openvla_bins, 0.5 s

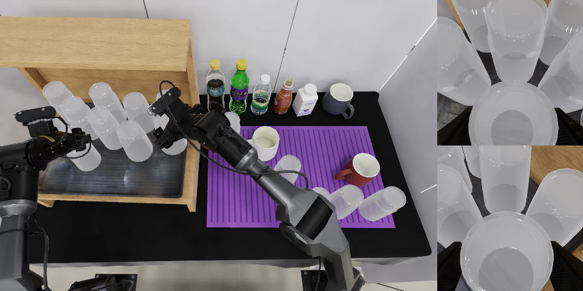R -134 -56 727, -55 -11 83, 65 -67 35, 66. L -379 -18 705, -13 -18 97, 98 -18 10, 60. Camera 865, -1 -46 -89

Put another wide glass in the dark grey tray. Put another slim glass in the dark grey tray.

128 129 129 129 128 129 65 128 128 128 128 128 128 47
